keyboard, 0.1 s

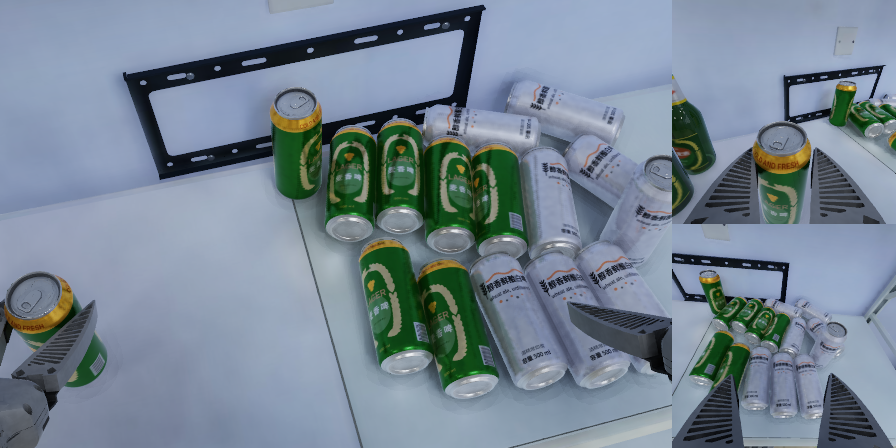R 287 604 346, -12 70 70, 96 -10 27, 119. L -295 670 362, 9 40 91, 100 0 -10, 74. Camera 826, 0 82 58, 100 0 0

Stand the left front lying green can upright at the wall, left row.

R> a11 f3 w9 k1 j3 L> x41
